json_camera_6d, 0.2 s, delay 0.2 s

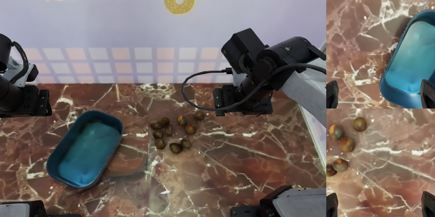R 186 4 603, -2 33 94, 100 -4 3, 85. L -339 8 591, -3 34 94, 100 -3 4, 84. Camera 709, 1 -55 -83
{"right": {"position": [0.186, 0.004, 0.603], "rotation": [-0.048, -0.942, 0.331, 0.999, -0.039, 0.034], "gripper": 0.085}, "left": {"position": [-0.339, 0.008, 0.591], "rotation": [-0.038, -0.942, 0.334, 0.999, -0.028, 0.037], "gripper": 0.084}}

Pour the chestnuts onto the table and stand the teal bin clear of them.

{"done": true}
